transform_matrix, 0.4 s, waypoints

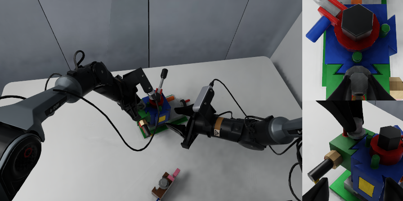R 310 -66 141, 54 73 -42, 81 -59 1, 53. L 380 37 138, 14 -48 -87, -96 -28 0, 17. Camera 10 48 710, 55 -8 -83, -14 -99 0
right matrix: 0.238 0.809 0.538 0.310 0.340 -0.588 0.734 -0.066 0.910 0.008 -0.415 0.141; gripper: 0.053
left matrix: 0.244 -0.960 0.141 0.380 -0.833 -0.282 -0.477 0.037 0.497 -0.001 -0.868 0.138; gripper: 0.017

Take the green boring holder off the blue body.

right gripper: 0.054
left matrix: 0.247 -0.958 0.148 0.380 -0.824 -0.288 -0.489 0.037 0.511 -0.001 -0.860 0.145; gripper: 0.000
